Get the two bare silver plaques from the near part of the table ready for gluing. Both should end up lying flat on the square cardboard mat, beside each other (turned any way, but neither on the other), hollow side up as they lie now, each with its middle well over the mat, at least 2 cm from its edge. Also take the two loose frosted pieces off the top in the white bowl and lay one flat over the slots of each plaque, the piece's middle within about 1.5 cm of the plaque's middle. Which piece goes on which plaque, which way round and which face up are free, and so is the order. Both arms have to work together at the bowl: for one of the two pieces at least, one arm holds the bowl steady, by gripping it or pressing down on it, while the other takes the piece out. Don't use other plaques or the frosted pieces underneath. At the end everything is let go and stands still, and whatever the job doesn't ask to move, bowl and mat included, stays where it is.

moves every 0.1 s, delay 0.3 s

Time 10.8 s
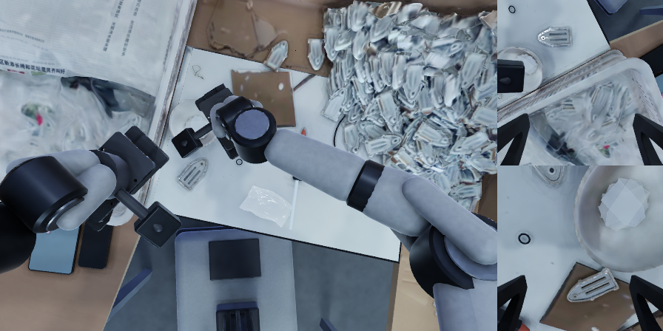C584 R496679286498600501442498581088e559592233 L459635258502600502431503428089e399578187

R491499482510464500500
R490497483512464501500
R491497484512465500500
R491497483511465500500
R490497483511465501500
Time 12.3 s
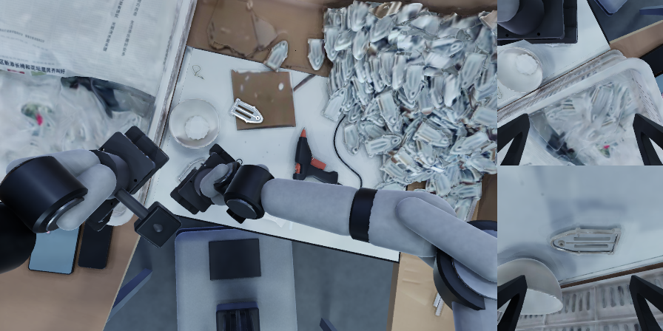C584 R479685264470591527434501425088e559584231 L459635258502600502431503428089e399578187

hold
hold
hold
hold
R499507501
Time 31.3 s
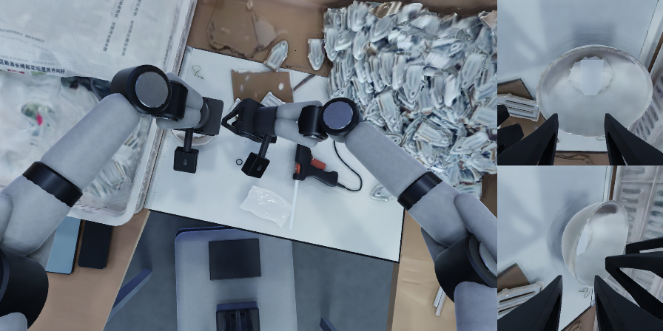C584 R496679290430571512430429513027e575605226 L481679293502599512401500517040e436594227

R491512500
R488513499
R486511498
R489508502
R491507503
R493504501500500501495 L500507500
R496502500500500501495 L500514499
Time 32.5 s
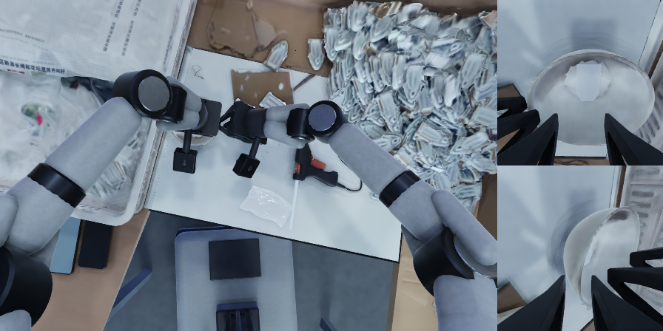C584 R492685291431571512430429512020e570609228 L480683293501599512401499517040e436596227

R499500499500500500495 L502505498
R500500501500500500495 L501502499
R500500501500500500495
R499500499500500500495
R499500499500500500495
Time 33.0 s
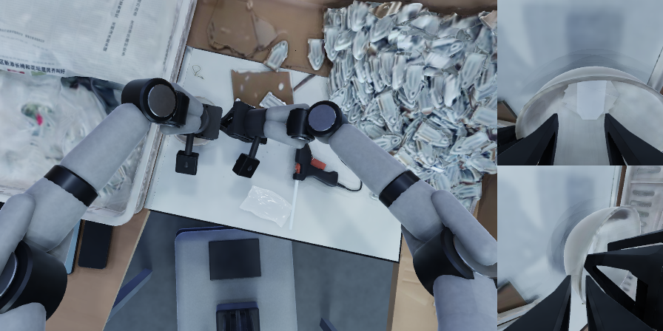C584 R492685291431571512430429513011e570609228 L480689292502599512401499517040e438600227

hold
hold
hold
R500500500500500500509
hold
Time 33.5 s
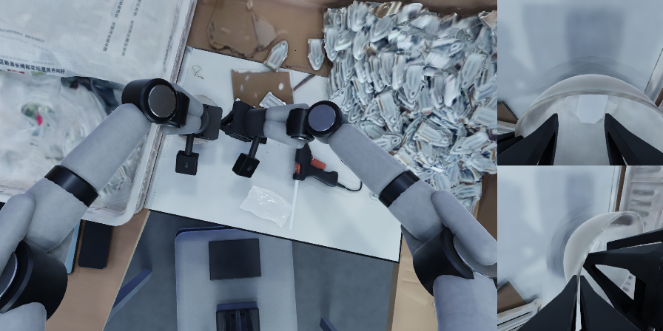C584 R492685291431571513430429513002e570609228 L480690292501599512402499517040e438600227

hold
L497506503
L494512506501500502500
L493516505
L497515503
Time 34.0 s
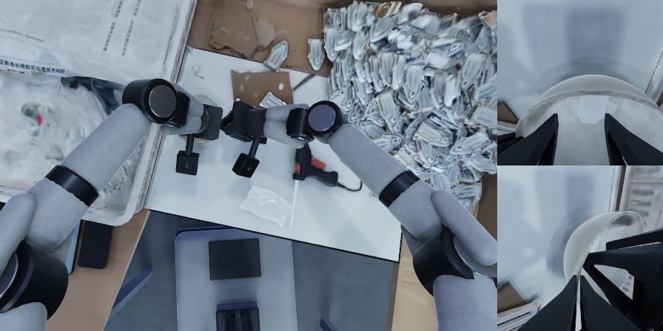C584 R492685291431571513430429513003e570609228 L480690292501599512402499517040e438600228

L500510501
L501508499
L501504498500500501479
L500504497500500501479
L500503497499500500488
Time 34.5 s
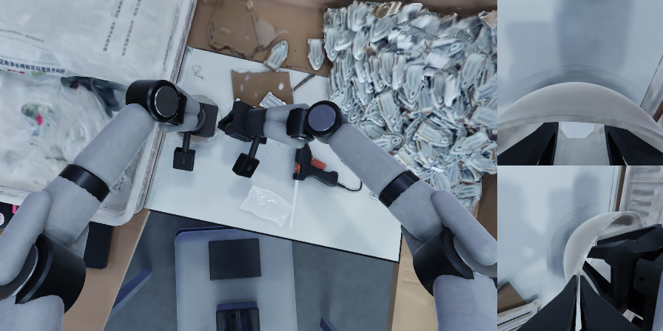C584 R492685291431571513430429513003e570609228 L478696295500599513402497517040e442604228

L501503497499500500494
L501503497499500500494
L501503497499500500494
L501502497499500500504
L501502498
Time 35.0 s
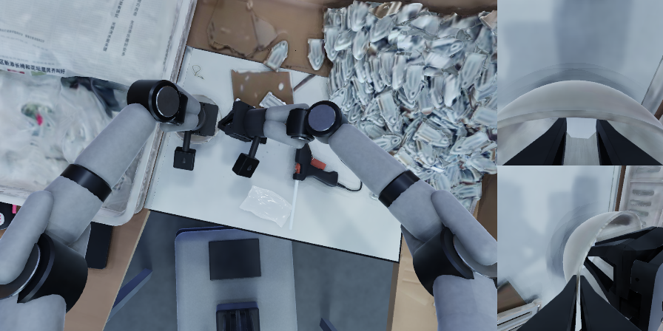C584 R492685291431571513430429513003e570609228 L477696296499599514401497517025e442604229

L501502498
L501502498
L501502498
L500502498
L500502498
L500502498
L501495497
L503489496
L506480494
L508474495
L503465499
L499457502
L497454508502500500500
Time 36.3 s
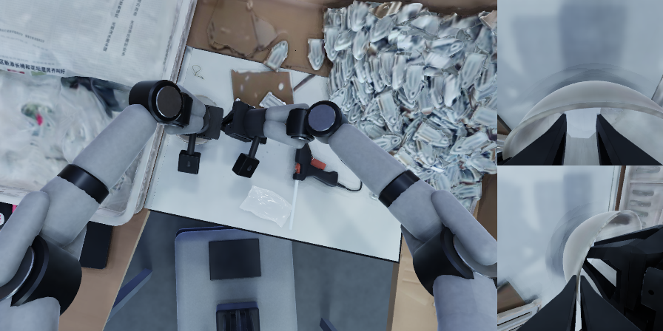C584 R492685291430571513430429513003e570609228 L481693293500599511401498517025e441602228

L496456513503500501500
L501468526505500500500
L507476538507501498500
R501500500500500500525 L511483541507500498500
R501500500500500500525 L518486535506501498500
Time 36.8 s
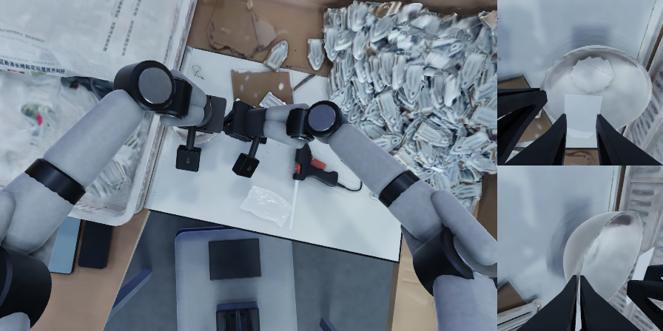C584 R492685291430571513430429513003e570609228 L482676294500599512401498517025e439593228

R509491497500500500515 L518491522505498498500
R518482493 L515496509503494497500
R526482476498500491523 L510499502501490498500
R528483464498501483523 L505499501500488498500
R523485448496499479512 L503499500501487498500
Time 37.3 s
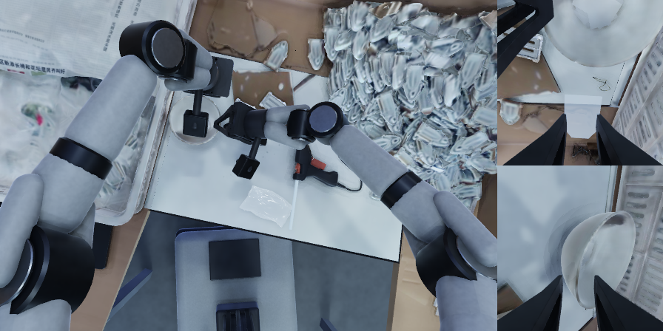C584 R492684289429570512431428513027e573607226 L487669310503597523401500514025e449592232

R524487444496500476500 L502500499501487499500e486506496
R523488442496500475500 L503501497500486499500
R523488443496500475500 L506502496500485497500
R517489457497500481500 L510503493501478497500
R511491470498500487500 L513505489501472496500
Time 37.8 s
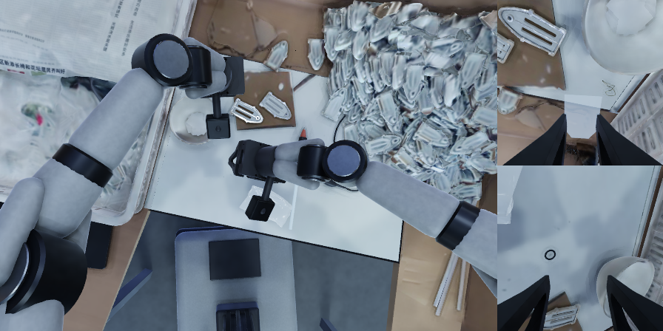C584 R504678266456589507412455516049e586590218 L492670310502597523400504493025e446594231

R507495487500501493500 L517508485500470495500
R505498497 L516507486500469495500
R502499499 L516507486500469495500
R502499499 L518507486500470494500
R502499499 L519508487500471494500
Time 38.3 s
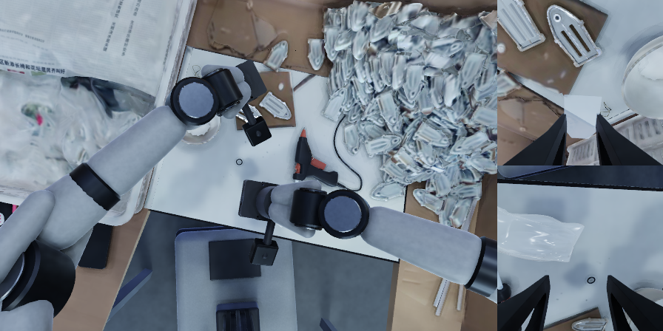C584 R510675249479598504404478517049e589580213 L499673306499597525412511455025e441599229

L522507486500473494500
L516510491500485497500
L510513496500495499500
L501509501
L498502502
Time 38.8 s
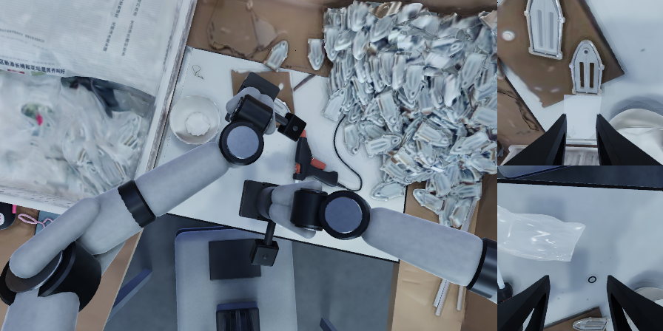C584 R511674249479598504404479517049e589579213 L507678299495597523453518414025e445609228

L498497504
L498496505
L498496505
L498496504
L499497503
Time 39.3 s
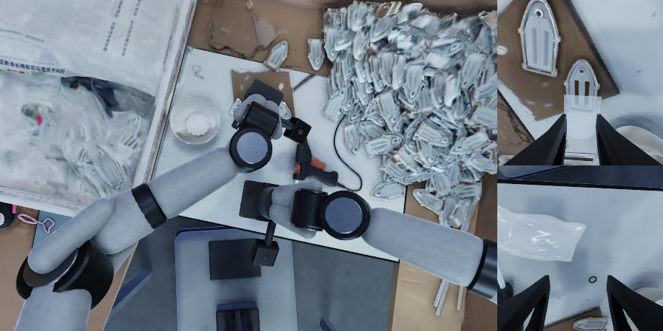C584 R511674249480598504404479517049e589579213 L509682298495597522455517412025e447611228

L499498502
L499498502
L499498501
hold
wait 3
L498510502500498500500
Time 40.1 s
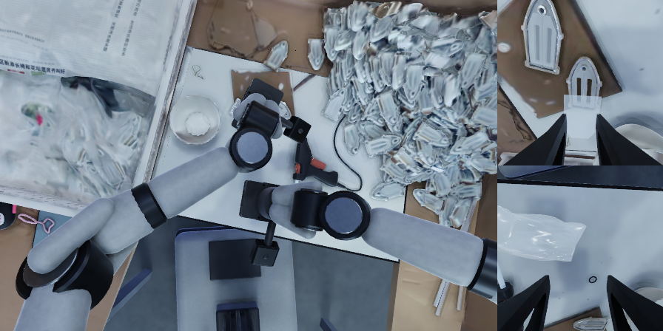C584 R511674249480598504404479517049e589579213 L509682298495597523455518413025e447611228

L496520504499496500500
L494527504499495500500
L496528502498496499500
L500521502
L501516502
L503509500
L503504499
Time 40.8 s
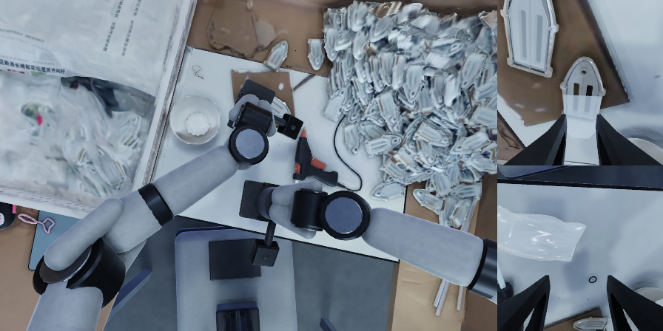C584 R511674249480598504404479517049e589579213 L506690301493597522460518410025e450615228

L502501499
hold
hold
hold
hold
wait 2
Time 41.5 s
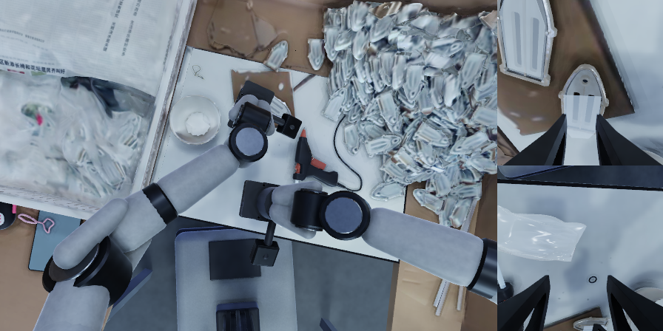C584 R511674249480598504404479517049e589579213 L506693301494597522460518410025e452617227

hold
hold
L500500500500500500517
L500500500500500500517
L500500500500500500512
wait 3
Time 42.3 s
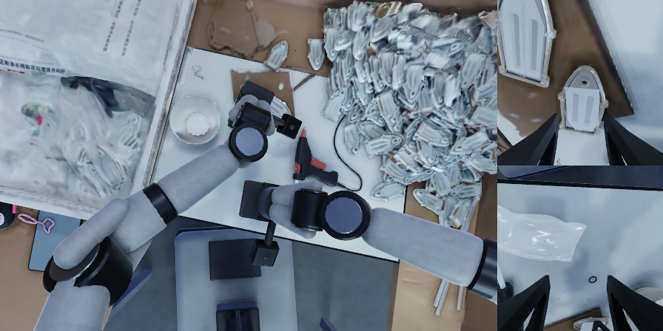C584 R511674249480598504404479517049e589579213 L506693301494597522460518410039e452617227

hold
L500494499
L501488497
L503480494500500500521
L501475494500500501521
L502467490500500501512
L504461487
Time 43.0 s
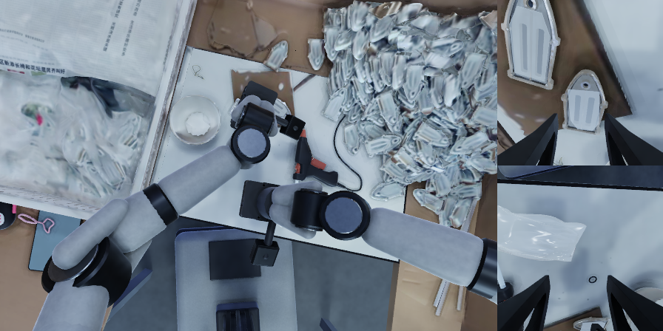C584 R511674249480598504404479517049e589579213 L508692300495597522460518410040e451617227

L506458487
L505459488
L502470490
L501479492
L498492495
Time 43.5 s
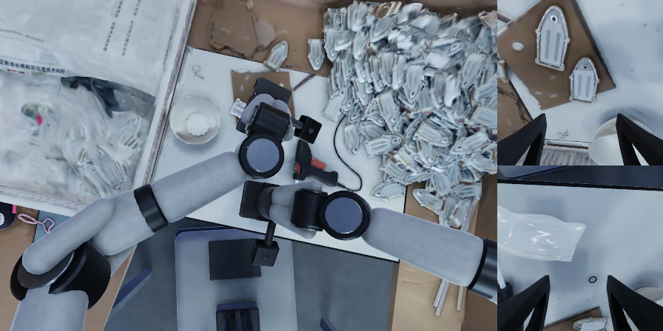C584 R511674249480598504404479517049e589579213 L512673295495597523460519410060e447608229

L497499496e499491501
L497501497e499493501
L497500500
L496500501
L496501501
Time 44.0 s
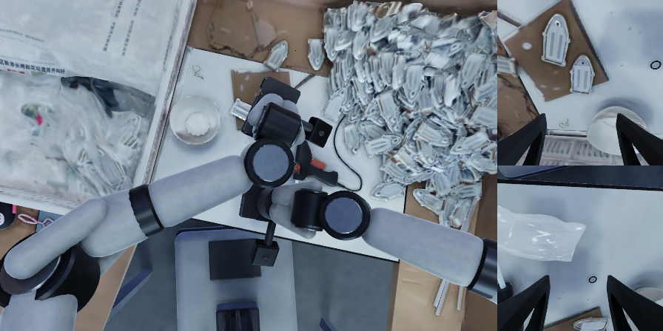C584 R511674249480598504404479517049e589579213 L514665292495597522459518411060e446603229

L497501500
hold
hold
hold
hold
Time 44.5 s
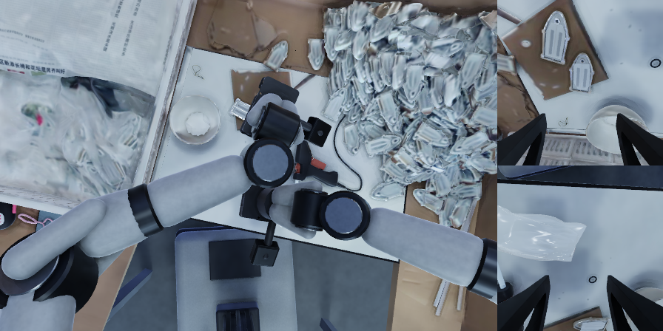C584 R511674249480598504404479517049e589579213 L513665293494597522460518410060e446602229

hold
hold
hold
hold
hold
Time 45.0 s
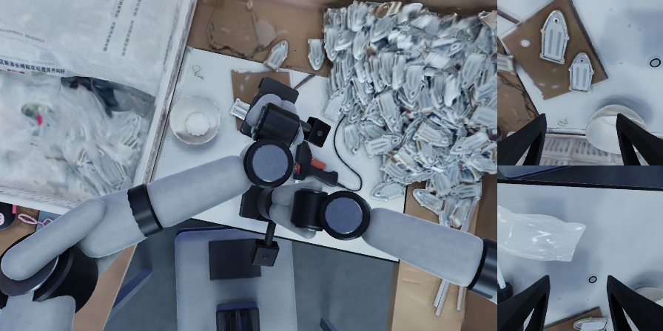C584 R511674249480598504404479517049e589579213 L513665293494597522460518410060e446602229

hold
hold
hold
hold
hold
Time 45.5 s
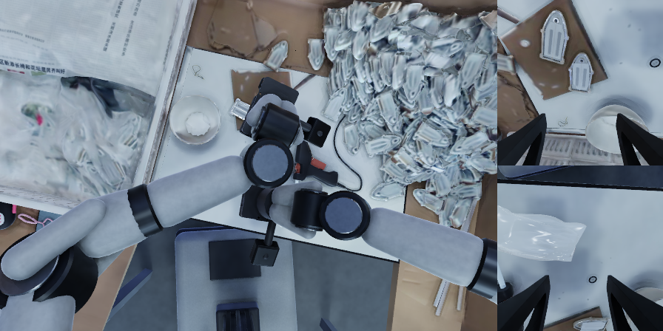C584 R511674249480598504404479517049e589579213 L513665293494597522460518410060e446602229

hold
hold
hold
hold
hold
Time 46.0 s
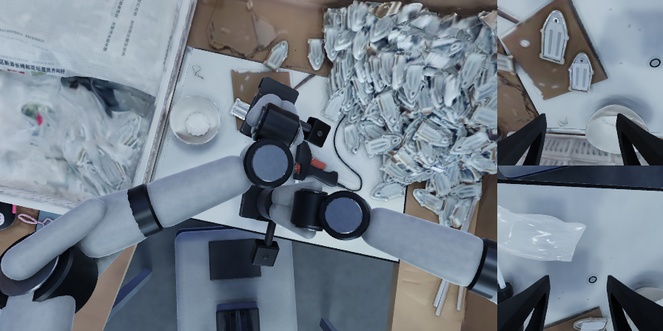C584 R511674249480598504404479517049e589579213 L513665293494597522460518410060e446602229

done
